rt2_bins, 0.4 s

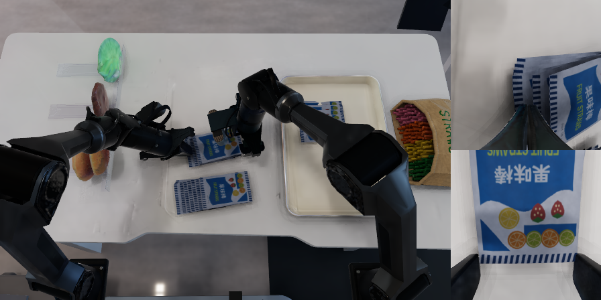R 332 -27 23, -4 11 -99, 97 24 -2, 72. L 301 107 19, 12 -56 -82, 18 -80 57, 0. Camera -25 -1 857, 36 2 -93, 1 -100 -1

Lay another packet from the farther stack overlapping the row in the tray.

0 131 96 152 127 122 119 86 128 128 128 128 128 128 255
